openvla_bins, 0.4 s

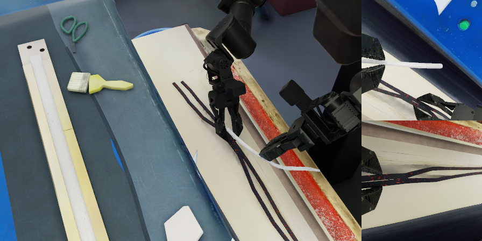R 160 58 1422, 20 92 34, -92 29 -24, 22. L 225 89 1215, -58 43 69, 47 -52 71, 9. Camera 1233, 0 -63 -77

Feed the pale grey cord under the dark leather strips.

128 128 128 128 128 128 30 150 145 151 130 121 110 0
